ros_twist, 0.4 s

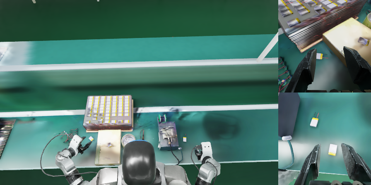R 163 -339 68, 69 6 -72, 5 -100 -4, 35. L 228 311 103, 70 -51 -49, -59 -80 -1, 44. Camera -99 0 1066, 56 0 -83, -2 -100 -2

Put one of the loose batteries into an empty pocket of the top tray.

right_twist: {linear: {x: -0.004, y: -0.007, z: -0.030}, angular: {x: -0.01, y: 0.06, z: -0.05}}
right_gripper: {position: 0.034}
left_twist: {linear: {x: 0.076, y: 0.019, z: -0.105}, angular: {x: 0.17, y: 0.27, z: -0.23}}
left_gripper: {position: 0.043}
